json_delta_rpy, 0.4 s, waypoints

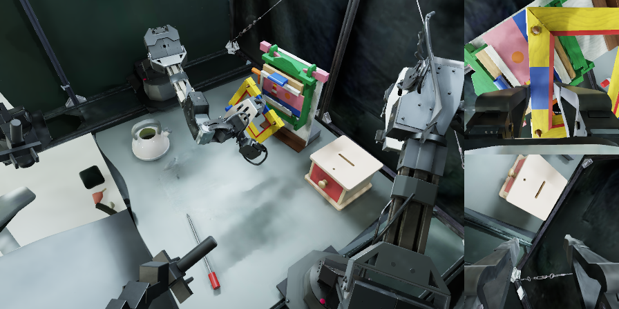R 185 -326 359, 37 27 -89, 72 52 46, 47. L 120 -10 225, 94 23 -25, -33 44 -84, 25. Camera -311 -529 794, 35 55 -76, 84 -55 -1

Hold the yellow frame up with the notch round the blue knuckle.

{"right": {"position": {"x": 0.1, "y": 0.0, "z": 0.0}, "grip": 0.78}, "left": {"position": {"x": 4.6, "y": -1.3, "z": 9.6}, "rotation": {"roll": -3.8, "pitch": -3.7, "yaw": 1.3}, "grip": 0.00}}
